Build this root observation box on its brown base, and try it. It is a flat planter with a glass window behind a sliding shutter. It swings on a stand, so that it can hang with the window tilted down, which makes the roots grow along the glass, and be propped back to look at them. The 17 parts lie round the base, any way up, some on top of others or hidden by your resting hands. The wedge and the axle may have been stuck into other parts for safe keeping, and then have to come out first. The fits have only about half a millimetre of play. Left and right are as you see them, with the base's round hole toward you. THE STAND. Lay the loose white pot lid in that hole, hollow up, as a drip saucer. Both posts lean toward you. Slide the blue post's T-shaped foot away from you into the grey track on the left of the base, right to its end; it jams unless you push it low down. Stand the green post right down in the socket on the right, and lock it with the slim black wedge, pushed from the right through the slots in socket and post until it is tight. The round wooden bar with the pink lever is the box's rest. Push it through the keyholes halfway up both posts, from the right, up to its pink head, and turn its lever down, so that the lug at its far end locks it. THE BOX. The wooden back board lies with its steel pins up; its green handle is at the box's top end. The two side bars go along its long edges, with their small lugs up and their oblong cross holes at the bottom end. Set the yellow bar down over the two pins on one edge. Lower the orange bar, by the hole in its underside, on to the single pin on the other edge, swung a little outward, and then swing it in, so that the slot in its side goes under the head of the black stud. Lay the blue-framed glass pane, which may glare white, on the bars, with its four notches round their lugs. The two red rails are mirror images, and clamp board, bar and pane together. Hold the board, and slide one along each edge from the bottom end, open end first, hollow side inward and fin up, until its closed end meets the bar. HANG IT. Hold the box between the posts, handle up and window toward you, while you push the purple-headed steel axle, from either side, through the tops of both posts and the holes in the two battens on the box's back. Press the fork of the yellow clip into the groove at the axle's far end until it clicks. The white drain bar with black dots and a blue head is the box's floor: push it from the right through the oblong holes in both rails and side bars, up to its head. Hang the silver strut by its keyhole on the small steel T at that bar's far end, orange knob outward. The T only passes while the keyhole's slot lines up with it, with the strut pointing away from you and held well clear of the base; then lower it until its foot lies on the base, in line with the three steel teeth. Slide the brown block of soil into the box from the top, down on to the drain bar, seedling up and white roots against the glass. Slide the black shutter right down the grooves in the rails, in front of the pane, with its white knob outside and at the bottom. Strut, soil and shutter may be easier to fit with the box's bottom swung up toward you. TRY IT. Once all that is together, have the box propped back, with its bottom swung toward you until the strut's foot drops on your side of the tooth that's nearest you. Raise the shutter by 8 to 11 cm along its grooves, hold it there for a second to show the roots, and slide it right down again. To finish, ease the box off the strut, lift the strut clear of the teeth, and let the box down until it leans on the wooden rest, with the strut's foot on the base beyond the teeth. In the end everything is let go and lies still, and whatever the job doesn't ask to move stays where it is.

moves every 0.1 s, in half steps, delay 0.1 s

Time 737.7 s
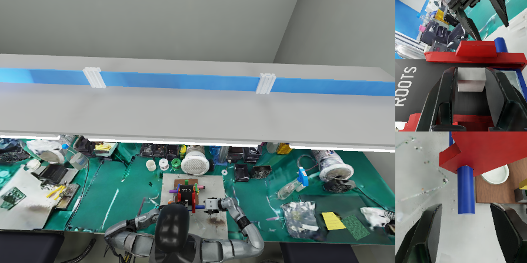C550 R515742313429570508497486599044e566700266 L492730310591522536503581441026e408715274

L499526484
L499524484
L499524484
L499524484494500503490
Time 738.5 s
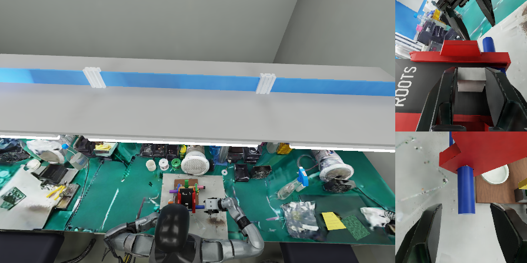C550 R515742313429570508497486599044e566700266 L492734308591522536503581441026e408716272

L499520488494500503490
L499520488494500503490
L497520488494502503490
L497520488494502503490
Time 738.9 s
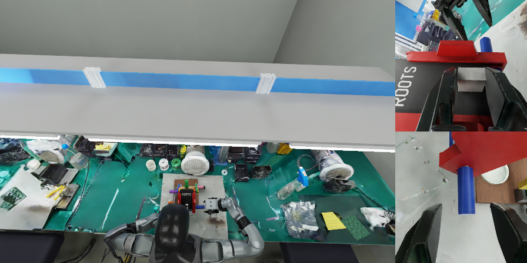C550 R515742313429570508497486599044e566700266 L492735307591522536503581441026e409717271

L497520486494500505490
L497522486494500505490
L499522486494500505490
L499520488494500503490
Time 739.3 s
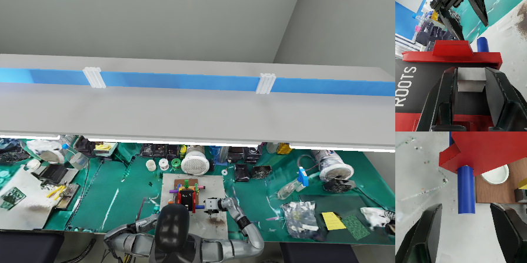C550 R515742313429570508497486599044e566700266 L492736306591522535503581441026e409717271

L499520488494500503490
L497518488494500503490
L497518490494500505490
L497516490494500505490e501506488
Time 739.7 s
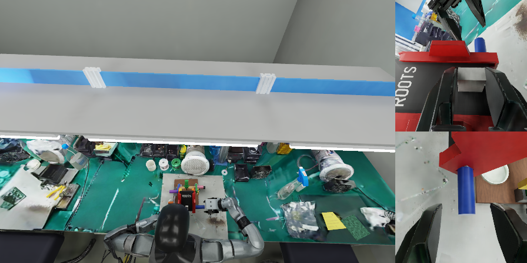C550 R515742313429570508497486599044e566700266 L492737305591522535503581441026e409718270

L497514492494500505490e501506488
L497512492494500503490
L497512494494500503490
L497512494
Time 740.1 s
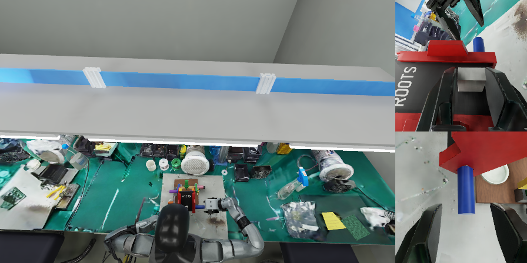C550 R515742313429570508497486599044e566700266 L492737305591522535503581441026e409718269

L497512494494500503490
L497512494494500503490
L497512494494500505490
L497512494494500505490
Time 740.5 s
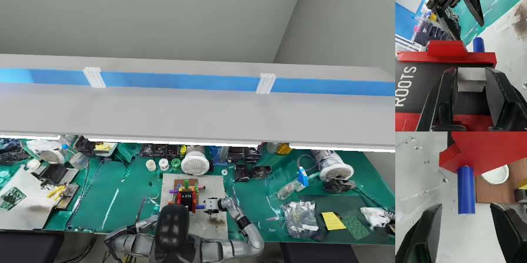C550 R515742313429570508497486599044e566700266 L492737305591522535503581441026e409718269

L497512494
L497512494
L497512494
L499512492492500503490
L499510492490500503490
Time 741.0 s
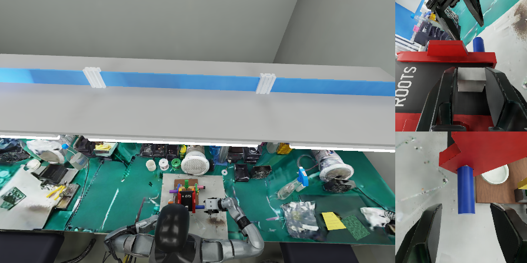C550 R515742313429570508497486599044e566700266 L492737305591523535503581441026e409718269

L499510492490500503490
L499508494492500503490
L499508494
L499508494
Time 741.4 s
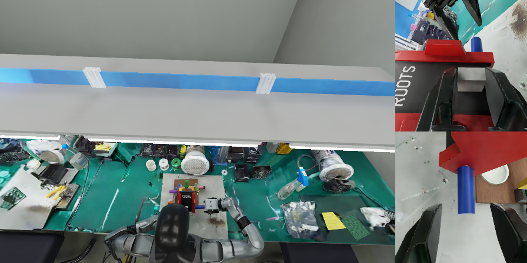C550 R515742313429570508497486599044e566700266 L492738305591524535502579439026e409718269

L499508494
L499508494
L499508494
L499508494
L500506496
L500504498
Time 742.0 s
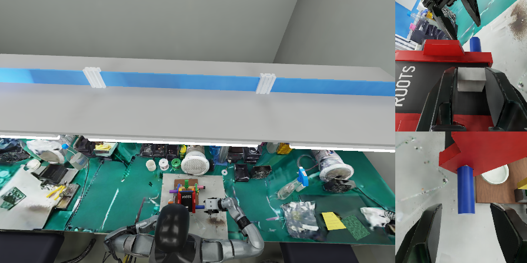C550 R515742313429570508497486599044e566700266 L492738304591525534502579439026e409718269

L500504498
L500504498
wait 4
L500500500500500500517
L500498500500500500517
L500496500502500498514
L500490504
L500490504
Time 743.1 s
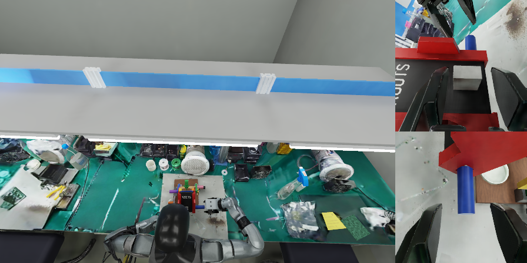C550 R515742313429570508497486599044e566700266 L492739304590527534501577437041e409718269

L500490504
L500490504
L500490504
L500490504
L500492504
L502494502
